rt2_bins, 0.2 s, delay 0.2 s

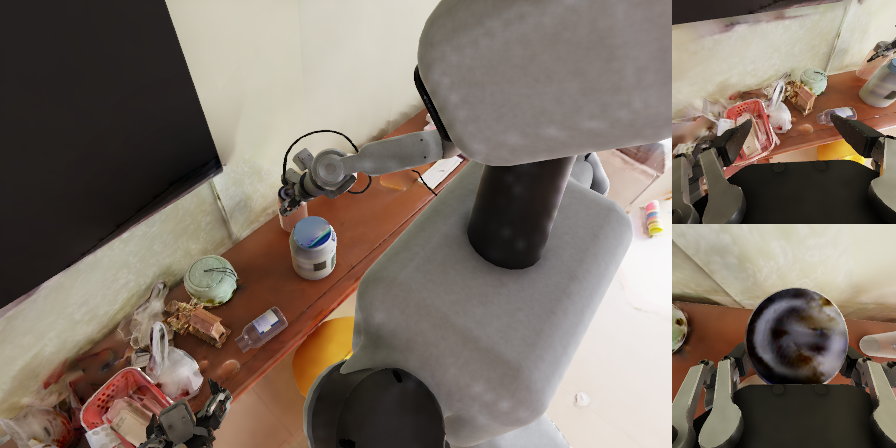R 552 -172 101, 49 2 -87, 4 -100 0, 85. L 293 343 249, 78 -19 -59, -24 -97 0, 100. Camera -14 269 995, 39 -44 -81, -75 -66 0

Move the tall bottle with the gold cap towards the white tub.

0 129 129 124 129 127 124 143 128 128 128 128 128 128 0
